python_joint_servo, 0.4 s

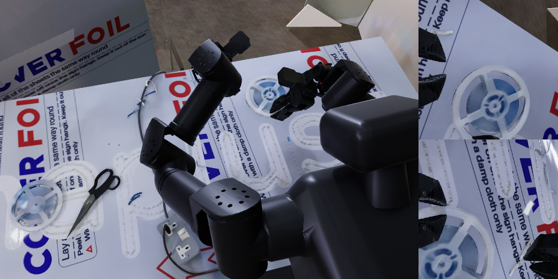R joints -31 -30 45 -119 20 71 71, 421 -55 80, 13 45 -88, 97 -24 2, 14. L joints -51 24 -49 -95 -14 73 -71, 536 65 119, 17 -40 -90, -92 -39 0, 20. Camera -60 288 1009, 42 -10 -90, -23 -97 0
right.servo_j([-0.544, -0.522, 0.787, -2.070, 0.355, 1.234, 1.235])
right.gripper.move(0.014)
left.servo_j([-0.898, 0.411, -0.850, -1.661, -0.247, 1.276, -1.236])
left.gripper.move(0.020)

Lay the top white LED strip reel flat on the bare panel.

right.servo_j([-0.448, -0.571, 0.612, -1.890, 0.309, 0.999, 1.212])
right.gripper.move(0.000)
left.servo_j([-0.624, 0.657, -0.609, -1.978, -0.241, 1.405, -1.208])
